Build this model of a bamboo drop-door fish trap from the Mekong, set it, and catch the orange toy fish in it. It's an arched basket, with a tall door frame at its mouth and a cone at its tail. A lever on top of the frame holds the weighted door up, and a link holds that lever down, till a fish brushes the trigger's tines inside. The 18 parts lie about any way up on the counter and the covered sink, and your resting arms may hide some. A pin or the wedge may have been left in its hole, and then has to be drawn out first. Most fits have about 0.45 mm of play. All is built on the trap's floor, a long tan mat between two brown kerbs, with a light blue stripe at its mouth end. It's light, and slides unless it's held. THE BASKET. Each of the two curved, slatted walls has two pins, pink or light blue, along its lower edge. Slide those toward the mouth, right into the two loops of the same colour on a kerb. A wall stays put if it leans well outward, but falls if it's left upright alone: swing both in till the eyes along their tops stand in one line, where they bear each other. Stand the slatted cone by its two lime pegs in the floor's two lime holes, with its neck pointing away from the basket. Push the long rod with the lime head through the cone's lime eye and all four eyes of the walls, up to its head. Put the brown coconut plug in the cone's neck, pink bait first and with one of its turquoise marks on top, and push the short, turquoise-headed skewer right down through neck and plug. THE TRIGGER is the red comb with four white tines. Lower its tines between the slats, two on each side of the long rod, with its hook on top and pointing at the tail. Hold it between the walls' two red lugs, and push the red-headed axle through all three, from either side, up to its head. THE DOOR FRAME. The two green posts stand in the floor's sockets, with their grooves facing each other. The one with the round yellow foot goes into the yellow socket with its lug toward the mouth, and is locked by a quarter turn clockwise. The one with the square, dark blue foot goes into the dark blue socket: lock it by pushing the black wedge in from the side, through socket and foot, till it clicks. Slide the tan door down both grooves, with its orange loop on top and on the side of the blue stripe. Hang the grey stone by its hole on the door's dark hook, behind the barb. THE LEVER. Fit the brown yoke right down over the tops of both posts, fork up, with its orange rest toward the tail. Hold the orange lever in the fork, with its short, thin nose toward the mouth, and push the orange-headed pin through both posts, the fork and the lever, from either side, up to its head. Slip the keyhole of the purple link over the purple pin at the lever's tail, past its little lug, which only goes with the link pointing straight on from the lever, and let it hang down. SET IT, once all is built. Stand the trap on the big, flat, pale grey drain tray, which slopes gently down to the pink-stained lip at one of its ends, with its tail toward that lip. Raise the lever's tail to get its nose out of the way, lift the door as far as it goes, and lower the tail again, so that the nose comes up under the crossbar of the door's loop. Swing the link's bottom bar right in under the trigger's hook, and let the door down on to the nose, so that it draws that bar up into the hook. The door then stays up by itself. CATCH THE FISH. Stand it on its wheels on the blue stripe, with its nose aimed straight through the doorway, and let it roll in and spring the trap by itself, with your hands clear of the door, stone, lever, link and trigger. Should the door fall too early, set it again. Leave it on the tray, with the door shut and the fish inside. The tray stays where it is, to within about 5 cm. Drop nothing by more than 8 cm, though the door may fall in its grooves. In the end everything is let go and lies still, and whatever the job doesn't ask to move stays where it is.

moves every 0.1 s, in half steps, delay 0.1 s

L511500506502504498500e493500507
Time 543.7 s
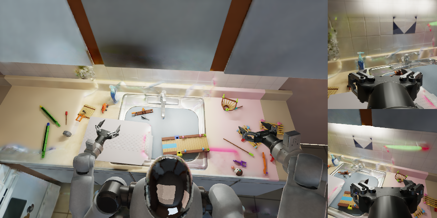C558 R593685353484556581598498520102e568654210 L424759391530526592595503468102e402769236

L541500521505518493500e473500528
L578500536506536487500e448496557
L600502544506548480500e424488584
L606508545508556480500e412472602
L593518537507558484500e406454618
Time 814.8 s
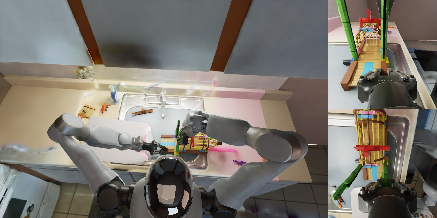C558 R522765357475597500499499400019e592636306 L508798357587549498499499400019e391686342

R500514500
R504514501
R506514501
R500500500
hold
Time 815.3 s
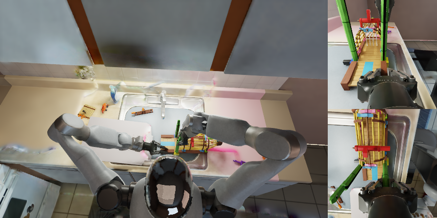C558 R522767357474597500499499400019e592637307 L508798357587549498499499400019e391686342

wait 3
R502502502500508500490
R502502502500518502490
R502502502500526502490
R502502502500530502490
R500502502500532500490
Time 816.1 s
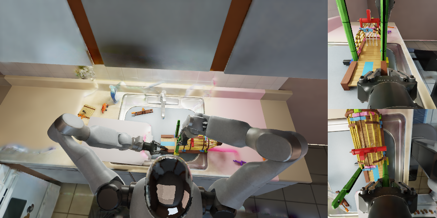C558 R522767357474597503484499401019e592636306 L508798357587549498499499400019e391686342

R500502502500534500490e472480479
R500502502500534500490e463476476
R502502500502534500490
R502502500502534500490
R502502500502534500490
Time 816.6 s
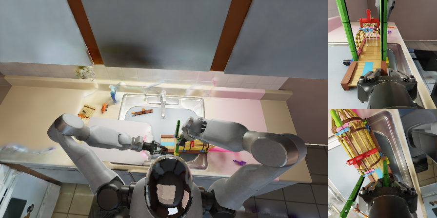C558 R522767358476596511454498411019e586632302 L508798357587549498499499400019e391686342

R502502500500534500490
R502502500500534500490
R502502500500534500490
R502502500502534498490e485496497
R500502500502536498490e496500503
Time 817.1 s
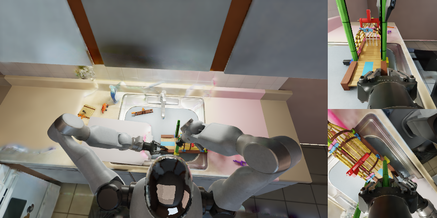C558 R522767358480596518427498431019e578629298 L508798357587549498499499400019e391686342

R500502500500534500490
R502502500500534500490
R502502500500534500490
R502502500502534500490e503504514
R500502500502536500490e519510523
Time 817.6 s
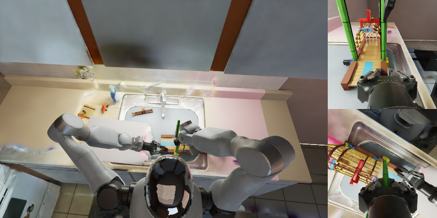C558 R522767358488596524409498459019e573627297 L508798357587549498499499400019e391686342

R500502500500534500490
R500502500500534500490
R500502500500534500490e500506520
R500502500500532498490e514512532
R500502500500526500490
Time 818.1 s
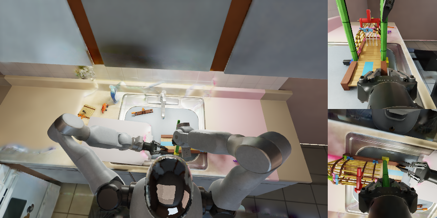C558 R522767358496596527401499489019e573628300 L508798357587549498499499400019e391686342

R500502500500522500490
R500502500500512500490e514510522
Re522512520
hold
hold
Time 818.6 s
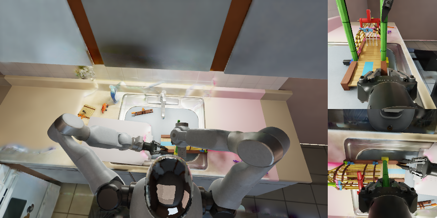C558 R522767358500596527400499502019e575630304 L508798357587549498499499400019e391686342

hold
R500502500500500500520 L500500500500500500519
R500502500500500500520 L500500500500500500519
R500502500500502500517 L500500500500500500516
R500500502500502500506 L500500500500500500505
hold
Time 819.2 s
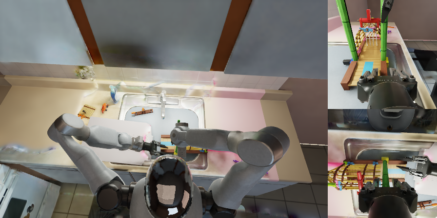C558 R522767358500596527400499502037e575630305 L508798357587550498499499400036e391686342

hold
hold
R499486496 L486492501
R501474494 L471484499
R497464494e549508491 L452476505498496502500
R497460494e556512493 L440472507496494503500
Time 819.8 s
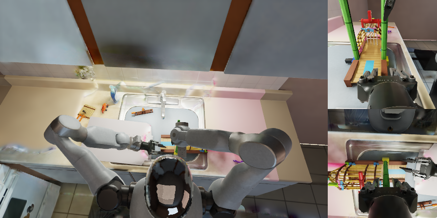C558 R523764356501596526400500502038e577630303 L504796358587550499499499400036e388684338

R493474495 L461480507
R495478497 L459486510498492502500
R499474494 L444484515497488505500
R497470496e531508490 L438482518495486505500
R498480498e531512502 L439484522495484505500
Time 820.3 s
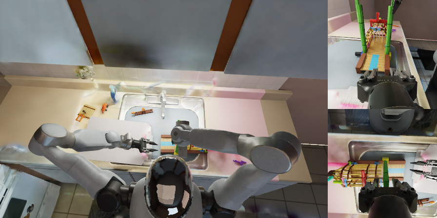C558 R523758355501596526400500502038e584631301 L490792361585553504507496400036e380680325

R494492501 L435486524493482505500
L433486525493482507500e491468453
L457490518497488505500e501472473
L455492519497488505516
Re516510511 L443490521495484507516
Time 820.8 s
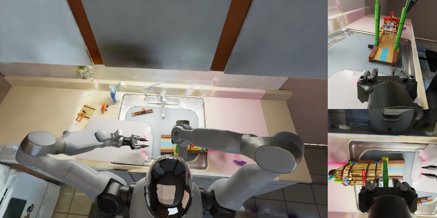C558 R522756354500596527400500502038e587633302 L476789366581557513521491403038e376674313

Re519512513 L430488530494482509511
L455492519495488505500
L453492521497488505500
L441490521495484507500
L430488530496480509500
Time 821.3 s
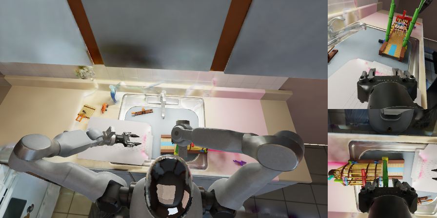C558 R522756354500596527400499502038e589634303 L462787371576562520535488407051e377667307

L455492519497488505500
Re514510512 L454492517495488505500
Re514510512 L441490521493484507500
L428488530496482509500
L453492519497488505500
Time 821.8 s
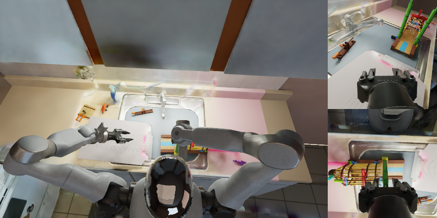C558 R522756355500596527400499502038e590635305 L448784377568568527548486414051e380661302

L453492519497488505500
L441490523493484507500
L428488530494480509500
L453490521497488505500
Re512508508 L452490517497488505500
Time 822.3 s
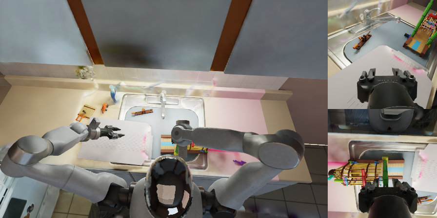C558 R522756355500596527400499502038e590635305 L434782382561573532560485422051e383656300

Re512508508 L439488524495484507500
L428486530494482509500
L453490521497488505500
L453492519497488505500
L441492521495484507500
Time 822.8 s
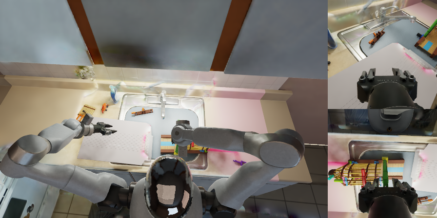C558 R522756355500596527400499502038e591636306 L421780387553577536570484430051e385654299

L428490530496482509500
L453492521497490505500
L451498520497492505500
L439500524497488507500
L429498532497486507500
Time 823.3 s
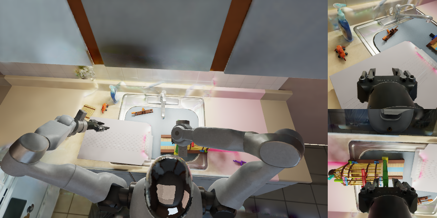C558 R522756355500596527400499502038e591636306 L407779392545581538578485440051e386653300

L455500521499490504500
L453502521501492504500
Re509506506 L444508525501492504500
Re509506506 L431510531499490506500
L453504521499494504500
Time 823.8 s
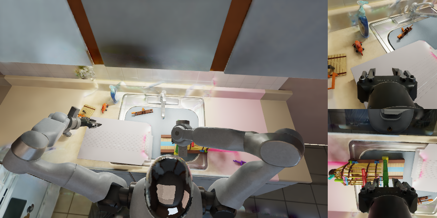C558 R522756355500596527400499502038e592636307 L393781398537583541584488447051e385655303

L453502523501494504500
L442508527501492504500
L430510530501490504500
L453504521501492504500
L453504523501492504500
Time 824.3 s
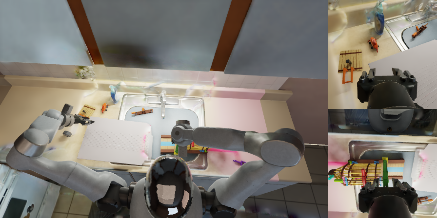C558 R522756355500596527400499502038e592637307 L379783404532584543588491453051e382660307

L444508529501492504500
L429510532501492504500
L451504521501494504500
L453502521501494504500
L453504523501494504500
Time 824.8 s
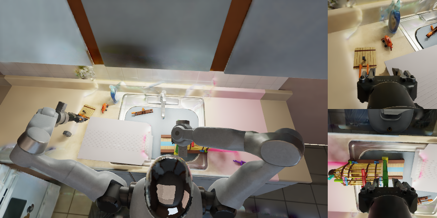C558 R522756355500596527400499502038e592637307 L366785409526585545591494458051e380665311

L448506524501492504500
L459504520501494504500
L476500513
L481500510500498502500
L481502510
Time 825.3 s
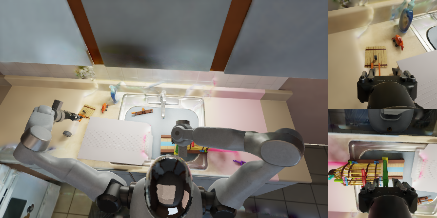C558 R522756355500596527400499502038e592637307 L357786413522586546593497463051e379669314

L481504510500496500500
L483502509
L487500509
L487500507500498502500
L487500507
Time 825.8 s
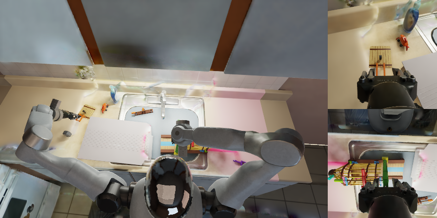C558 R522756355500596527400499502038e592637307 L353787415520586546593497465051e379671316

L489502506
L493500505
hold
Re507506505
Re507506505
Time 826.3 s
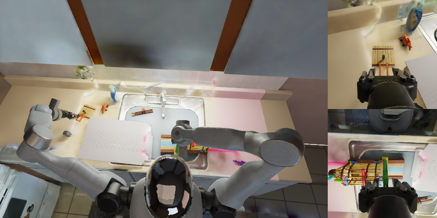C558 R522756355500596527400499502038e592637307 L350787416519586546594498465051e379672317

hold
hold
hold
L504518511
L508536521
L508542521
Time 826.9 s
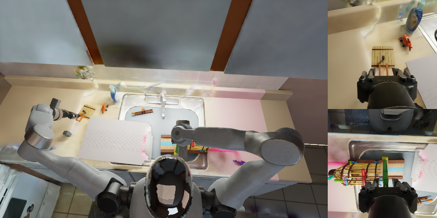C558 R522756355500596527400499502038e593637308 L351789417520586546594497465051e379674318

L506536519
L503528518
L502518512
L500514510
L500514510
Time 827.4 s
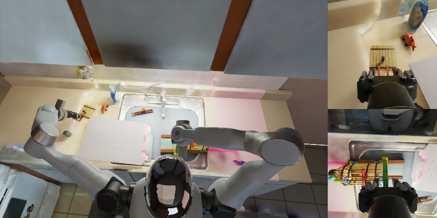C558 R522756355500596527400499502038e593637308 L353797421520586546594497465051e379679323

L502514510
L502512510
L502512510
L500510510
L500508508
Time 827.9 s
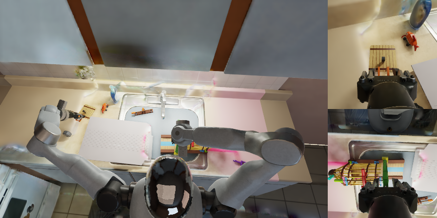C558 R522756355500596527400499502038e593637308 L354801423520586546594497465051e379682325

L499502504
hold
L500498502500500502460
L500498502500500502460
L502500502500500500460
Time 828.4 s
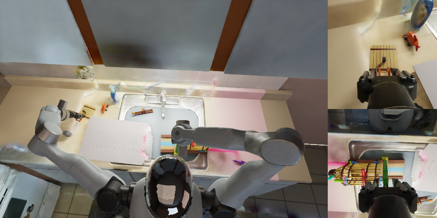C558 R522756355500596527400499502038e593637308 L354801424519586546594498465038e379682326

L500500500500500500467
L498500500500500500467
L500500500500500500467
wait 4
R499474496 L500484500
R500446490 L500468500
R496412491 L500448502
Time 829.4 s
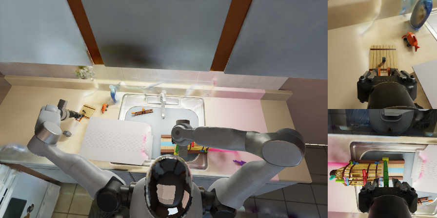C558 R522753353500597526400500503038e594637306 L353800424519586546594498465034e379681325

R496396489 L505436503502504502490
R495384493 L509432506509510504490
R497382493e507484419 L516436507515514505490
R499396506507500507500e504486424 L520452506518518507490
R506414523510502508500 L522466506520522508490
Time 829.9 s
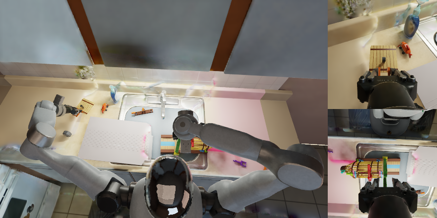C558 R522728350499597526400499502038e599635292 L355784425520583551591504458034e379673319

R510444519505502505500 L517482503516518507490
R513458536510502508500 L517484503515516505490
R518464554512502512500e524512477 L520478506518518507490
R520470549510504512500e523512479 L517478505516516507490e500490488
R524478552512504512500 L517482505515516505490
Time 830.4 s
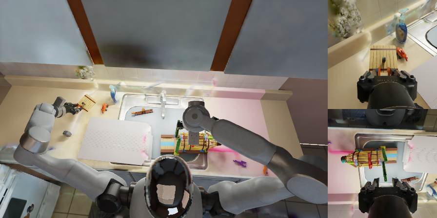C558 R526716359493594534400491503038e604637285 L359778427523576560582518445034e378671313

R528486560513502514500 L515480505516518507490
R530492563513504514500 L513480506516518507490
R520496541508502509500 L509486504511510504490
R514504542506502511500 L511486504511512506490
R513508559509502515500 L519480503516518509490
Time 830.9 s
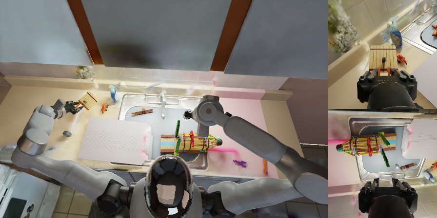C558 R531712373485588544402482504038e612642285 L363773428528570566572530438034e377669311

R517512556507504513500 L519480503516516507490
R500522553503502514500 L522484500512516510490
R484534556503502516500 L526484497513520514490
R485538550501502514500 L526484497511518514490
R477542539498500513500 L525488493509516515490
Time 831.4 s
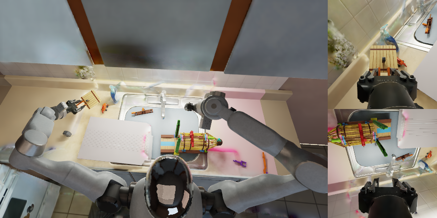C558 R531717388475583550405469504038e616647292 L368769429532564570557545432034e378667309

R469544540498502513500 L531488490509516517490e502486479
R467550539498502511500 L533488490509516517490e497490472
R464550537498500511500 L541486488510520520490
R464548535498500513500 L546486485511524526490
R479532520499500506500e486498523 L552482484511526526490e507476474
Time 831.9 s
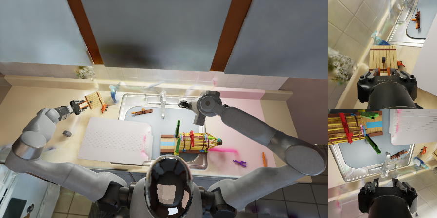C558 R523727398466580550409459505038e615650302 L375766426532564570536560429034e379663305

R495514505e489492504 L552486482511526526490e499486464
L550482484513524526490
L552482482513524526490
L550484482513524526490
L550488482511524526490e505486473
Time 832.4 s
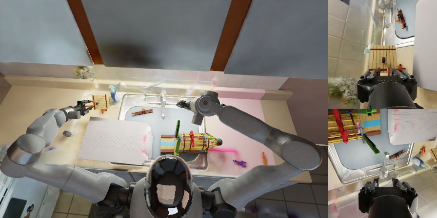C558 R522730400465579550410457505038e613650305 L387761422531564570502573432034e383656299

L550486482511526526490e503488471
L550480486513526526490
L548482485513524526490
L550482482511524526490
L549484480511524526490
